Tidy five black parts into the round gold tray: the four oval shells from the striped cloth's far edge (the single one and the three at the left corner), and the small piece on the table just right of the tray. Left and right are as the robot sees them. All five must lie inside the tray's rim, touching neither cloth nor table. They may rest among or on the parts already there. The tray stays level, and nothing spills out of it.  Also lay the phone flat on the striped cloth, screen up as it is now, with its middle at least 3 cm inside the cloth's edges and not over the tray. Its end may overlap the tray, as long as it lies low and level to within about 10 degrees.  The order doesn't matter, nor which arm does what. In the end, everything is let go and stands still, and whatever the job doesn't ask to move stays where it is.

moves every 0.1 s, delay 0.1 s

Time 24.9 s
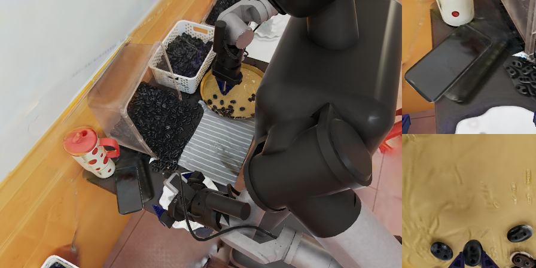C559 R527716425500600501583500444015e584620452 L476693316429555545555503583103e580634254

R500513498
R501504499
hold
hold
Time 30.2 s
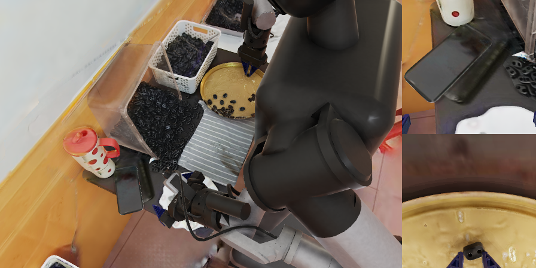C559 R553719452500600499583500445018e602601454 L476693316429555545555503583103e580634254

hold
hold
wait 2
R500500500500500500517 L493501501501495489495
R500500500500500500517 L486502503503490479495
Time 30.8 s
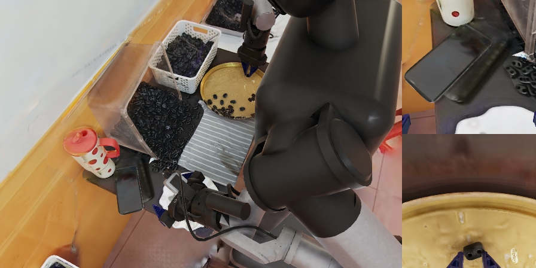C559 R553719452500600500583500445019e602601454 L476694315431558544554501584103e578636255

R500489500500500500514 L474495506504484474500
R500477500 L471498505502480469500e411557526
R500465501 L468496505503474468500e395548529
R500460500 L465495502502470469500e392533536
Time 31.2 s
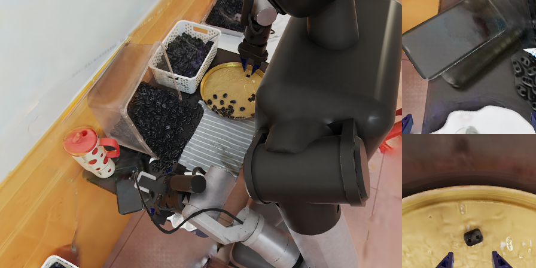C559 R553712452500600500583500444033e602596454 L469696316450580532528480594099e557653263

R499464500 L467494501503467473500e410517539
R499471499 L471495500503467479500
R500484499 L477499498502467480500
R500495499 L476499494499467481500e422462465
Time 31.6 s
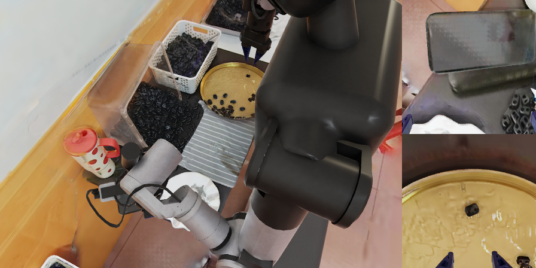C559 R553699453500600500583500444033e601582454 L457695316474595517466474591099e518656270

L477502493496464481500e431460481
L476503494495463482500e443464499
L480505497494465485500
L483507499494465487500
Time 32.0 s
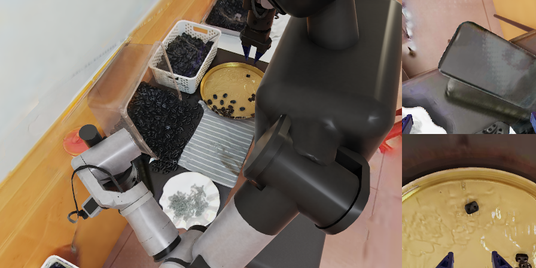C559 R553699452500600500583500445033e601581454 L449696314494600503420493560099e496645266

L487514503497463493500
L487520505499461498500
L495526512501462499500e502505509
L497528512500461499500e502504507
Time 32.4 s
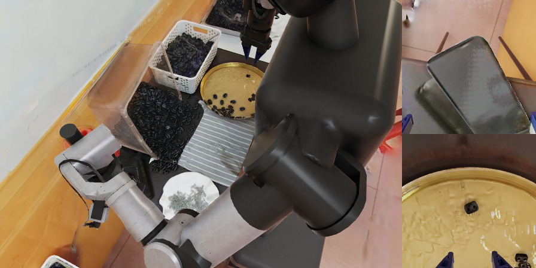C559 R553699452500600500583500445033e601581454 L444704317500600501400500506099e492644273

L499523508499471500500
L500517508500479500500
L501509504500490499500
L501503501e498498498
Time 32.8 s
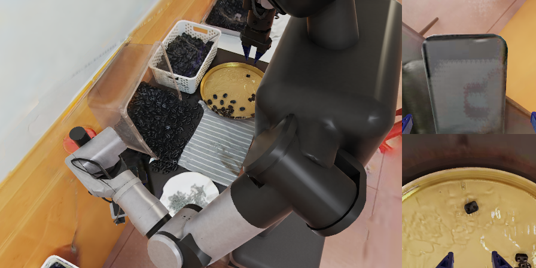C559 R553699452500600500583500445033e601581454 L444711320500600500404500474099e493645275

Le497497496
L498500499
hold
hold
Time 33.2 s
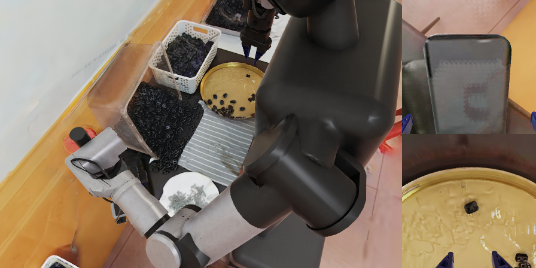C559 R553699452500600500583500445033e601581454 L444711320501600500404501474099e492645275

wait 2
L501514500
L502528501
L505527500500499499500
L504518500
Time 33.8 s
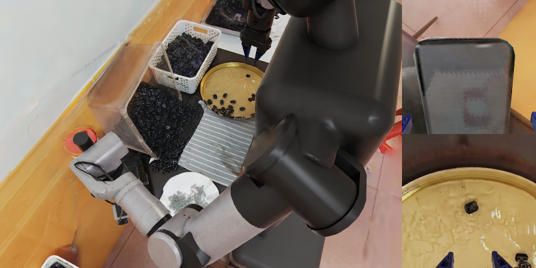C559 R553699452500600500583500445033e601581454 L443717321500600500404500474099e493646276

L502508500
L503503501
hold
hold
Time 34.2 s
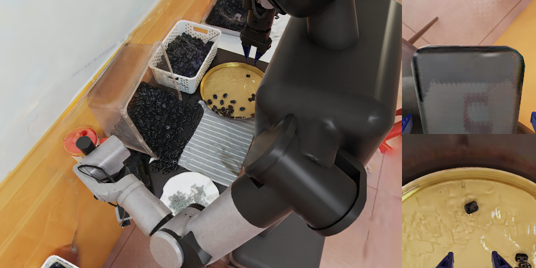C559 R553699452500600500583500445033e601581454 L444720321500600500404500473099e494647276

hold
hold
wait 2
L500501500500500500460
L500501500500500500460
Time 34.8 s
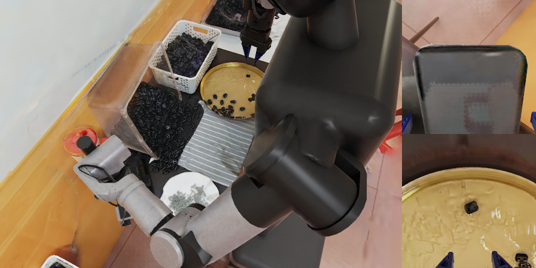C559 R553699452500600500583500445033e601581454 L444721321500600500404500473086e494647276

L500500500500500500460
L500500500500500500460
L500500500500500500460
L500500500500500500460
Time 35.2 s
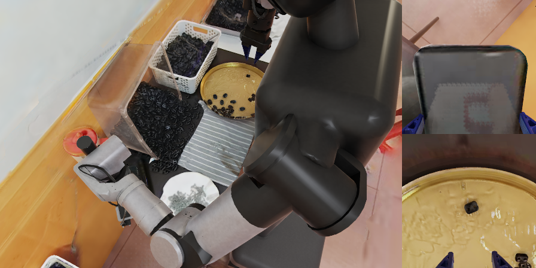C559 R553699452500600500583500445033e601581454 L444721321500600500404500473080e494647276

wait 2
L503495501500503500490
L506491502500506500490
L511485502500513501490
L517481500500518501490
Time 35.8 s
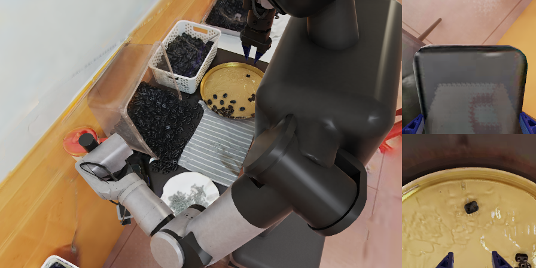C559 R553699452500600500583500445033e601581454 L447718321501600500402501480080e494646275

L528473495500528501490
L536466489500537501490e496482460
L545474494500540501490e495480463
L550486501500541501490
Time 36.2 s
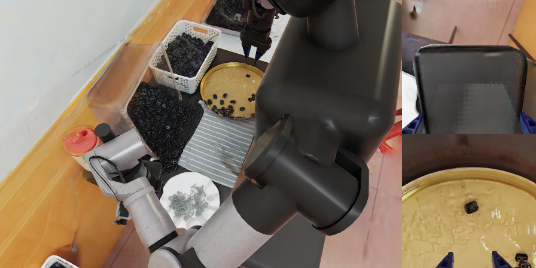C559 R553699452500600500583500445033e601581454 L462706319499600499405500531080e495643264

L556496513500542499490
L553499518500541500490
L542501525501540500490e484491511
L532502529501540500490e476488519
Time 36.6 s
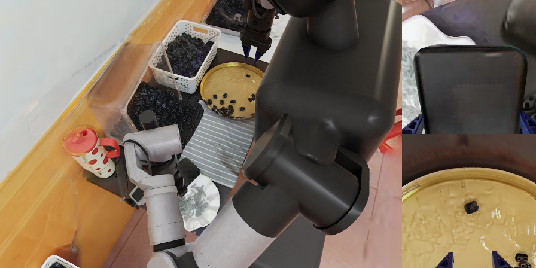C559 R553699452500600500583500445033e601581454 L484706326501600500439501579080e493641263

L521503528500540502490
L521504531500541501490
L519505535500541500490
L517506538500540500490e482491545
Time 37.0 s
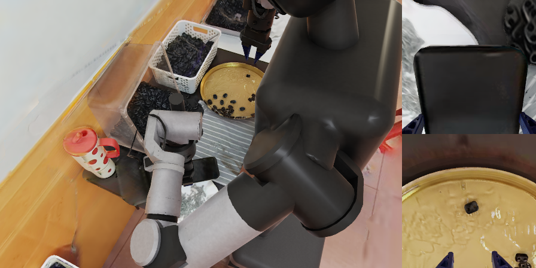C559 R553699452500600500583500445033e601581454 L493708339500600500496500600080e486638275

L517506539500540500490e484489547
L515506537500540501490
L513515529500530501490
L508524521500521501490
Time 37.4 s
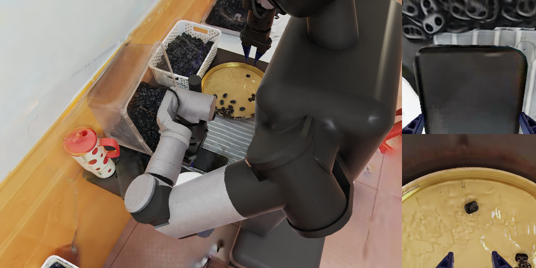C559 R553699452500600500583500445033e601581454 L499711352500600500544500590080e483637290

L503524509499510500490
L500519503
L498510500
L500503500
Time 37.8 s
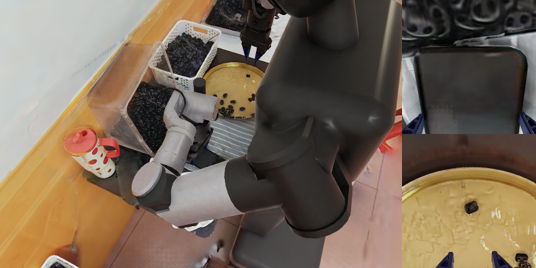C559 R553699452500600500583500445033e601581454 L501720356500600499556501583080e485639296

hold
hold
L499500501501500500514
L499500501501500500511
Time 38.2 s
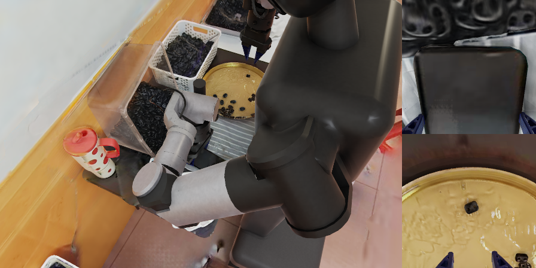C559 R553699452500600500583500445033e601581454 L501720356500600500556500583080e485639296

L499500499500500500509
L499500498
L499500498
L499500498
L499491498
L499481498
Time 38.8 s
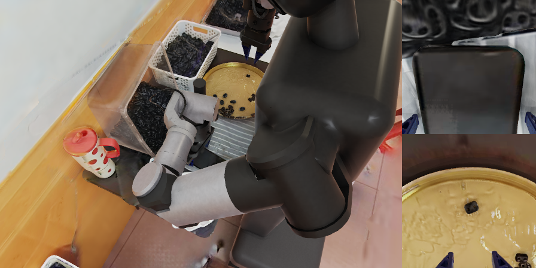C559 R553699452500600500583500445033e601581454 L501719356501600500556500583090e484638296

L498467501
L498458501
L498461502
L498468501e484476505
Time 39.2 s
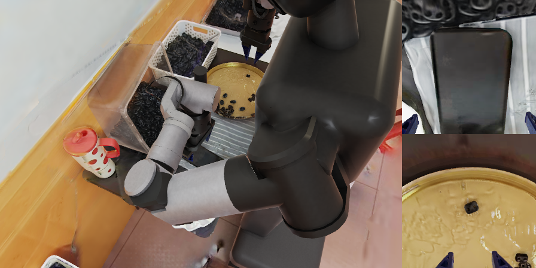C559 R553699452500600500583500445033e601581454 L501704356501600500556500583090e481633296

L498483500e488481504
L496495500
hold
hold
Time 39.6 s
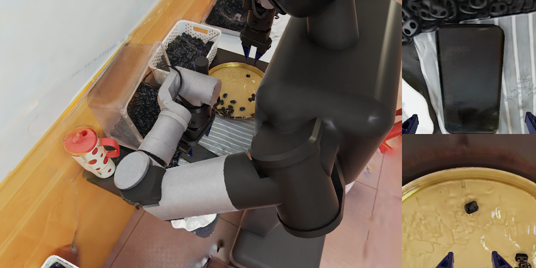C559 R553699452500600500583500445033e601581454 L501700356500600500556500583090e478629297

hold
hold
hold
hold
